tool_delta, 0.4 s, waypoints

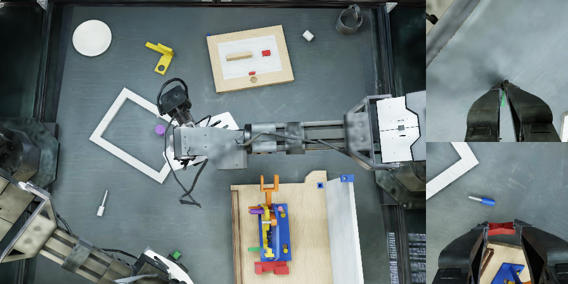R -3 761 151, 18 96 21, 84 -26 47, 30. L -100 842 -100, -21 96 19, -71 -29 65, 0. Camera 857, 0 98 20, 100 0 0

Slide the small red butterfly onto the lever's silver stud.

R400493449488516431494 L501502501500500500500
